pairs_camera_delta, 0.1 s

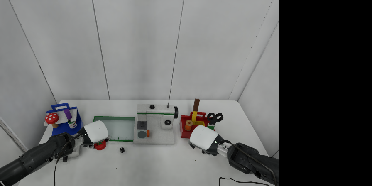R 264 251 774, 1 74 67, -80 -39 45, 30, tips -60 126 174, -54 180 166, -41 122 106, -59 127 97, -85 124 93. L -192 245 834, -12 56 82, 85 -37 38, 57, tips -5 114 188, -5 191 182, 5 124 115, 24 130 113, 45 130 116. Camera 828, -1 -74 -67

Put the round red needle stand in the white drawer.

R: position x=+0 y=+0 z=+0 rotation rx=+0.0 ry=+0.0 rz=+0.1 grip=+6 thumb thumb_x=+0 thumb_y=+0 thumb_z=+0 index index_x=+0 index_y=+0 index_z=+0 ring ring_x=+0 ring_y=+0 ring_z=+0 little little_x=+0 little_y=+0 little_z=+0 | L: position x=-35 y=+0 z=+2 rotation rx=-0.5 ry=-1.5 rz=-0.7 grip=-47 thumb thumb_x=+0 thumb_y=+0 thumb_z=+0 index index_x=+0 index_y=+0 index_z=+0
